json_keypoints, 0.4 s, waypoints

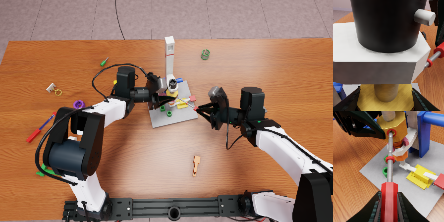R 325 -99 139, 40 79 -47, 78 -56 -28, 16. L 397 6 133, 16 -95 -27, -99 -17 1, 44. Camera 58 35 795, 37 -1 -93, -2 -100 1
{"right": {"points": [277.1, -193.9, 195.2, 311.5, -89.5, 144.0, 339.2, -109.5, 134.2]}, "left": {"points": [377.7, 119.7, 165.3, 365.5, 0.2, 133.8, 428.5, 11.1, 133.1]}}

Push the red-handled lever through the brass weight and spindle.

{"right": {"points": [290.1, -178.6, 200.5, 330.1, -77.3, 149.1, 346.0, -88.2, 143.8]}, "left": {"points": [380.5, 118.4, 188.9, 385.8, 0.8, 163.5, 405.6, 3.2, 164.6]}}
